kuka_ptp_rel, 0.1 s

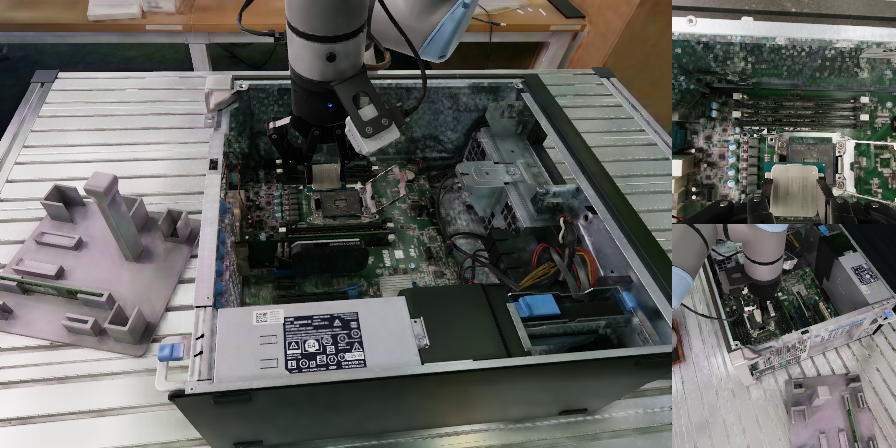R joints 55 -101 138 -120 -90 -34, 327 -66 97, -8 5 -100, 1 100 5, 38. Camera 749 -133 505, -63 13 -77, 13 99 7

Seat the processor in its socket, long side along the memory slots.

PTP_REL {A1 0.74, A2 0.80, A3 1.40, A4 -2.22, A5 0.08, A6 0.74}
GRIP(0.0)
